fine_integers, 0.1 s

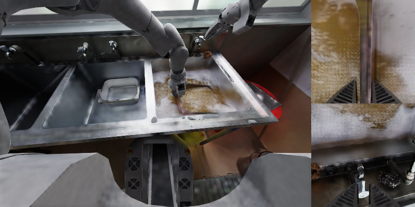R 680 -284 201, 54 30 -79, -12 95 28, 18. L 456 -129 -76, 11 -20 -97, -9 97 -21, 24. Base. Head 0 57. Camera 44 25 449, 55 0 -84, 0 -100 0
67977,-28439,20087,-458,25282,4086,1763,45612,-12924,-7634,-1545,30223,-3185,2370,0,0,0,0,9983

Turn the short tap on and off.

68123,-28433,19975,-458,25282,4086,1924,45607,-13000,-8427,-1544,30222,-3182,0,0,0,-1,0,9976
